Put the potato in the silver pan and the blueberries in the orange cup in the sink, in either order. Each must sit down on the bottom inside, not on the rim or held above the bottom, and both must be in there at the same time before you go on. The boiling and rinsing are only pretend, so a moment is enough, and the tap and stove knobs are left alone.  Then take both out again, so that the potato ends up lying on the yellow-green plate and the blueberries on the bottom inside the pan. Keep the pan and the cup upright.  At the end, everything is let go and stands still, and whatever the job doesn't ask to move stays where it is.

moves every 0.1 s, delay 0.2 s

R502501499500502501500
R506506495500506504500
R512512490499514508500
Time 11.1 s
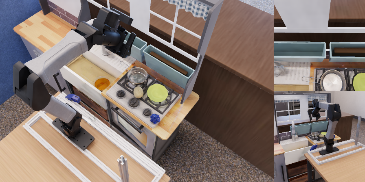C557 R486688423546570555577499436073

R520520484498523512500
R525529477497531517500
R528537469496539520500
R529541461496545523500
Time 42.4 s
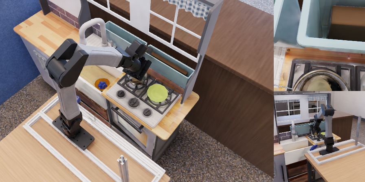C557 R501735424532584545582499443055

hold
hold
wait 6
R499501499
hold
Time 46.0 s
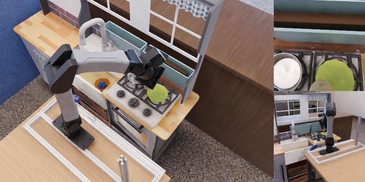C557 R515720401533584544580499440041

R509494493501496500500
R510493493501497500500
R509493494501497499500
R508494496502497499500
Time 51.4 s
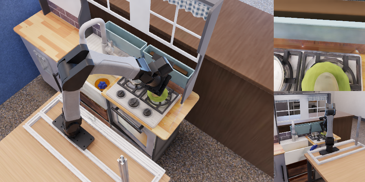C557 R519726402534583544581498442055

R464499503497507505500
R468499503498508504495
R468496506499509502495
R462495509499510501495
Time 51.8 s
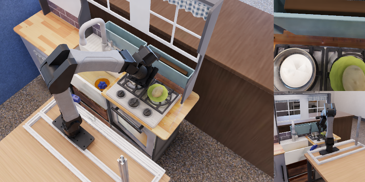C557 R505726406531586540580500440052

R472493510500507500500
R474493509500508499500
R472495509500510500500
R465497509499511500500
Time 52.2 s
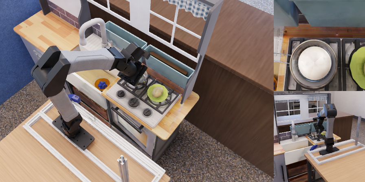C557 R494727410531588537577500436047

R474494509501508500500
R475494508501509500500
R472496507500510500500
R463498509499510501500
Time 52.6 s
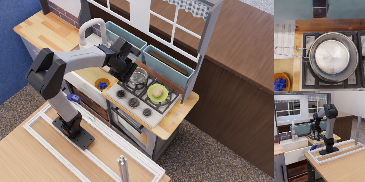C557 R484728414532589533574499433047

R470497507499508501500
R473498506499510501500
R473499506499511501500
R465502509499511501500
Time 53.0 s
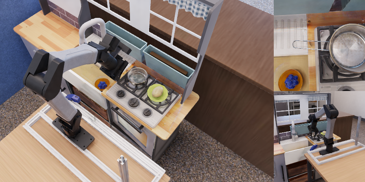C557 R474729418533590530571498429047

R472502506499508501500
R475507505499509502500
R479511505498509502500
R477514506498508501500
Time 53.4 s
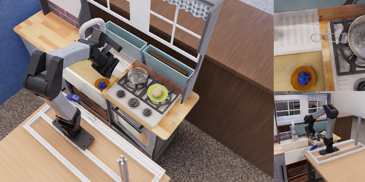C557 R463730423534590529568498426047

R477512507498506501500
R487506504500505500500
R494504506501505500500
R496504506502504500500
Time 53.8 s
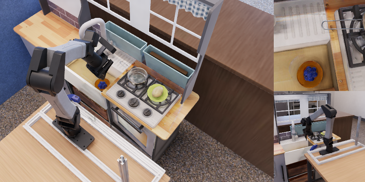C557 R456735425534591524565496424047

R494505508501503500500
R494504508
R495503508
R496501509503502499500
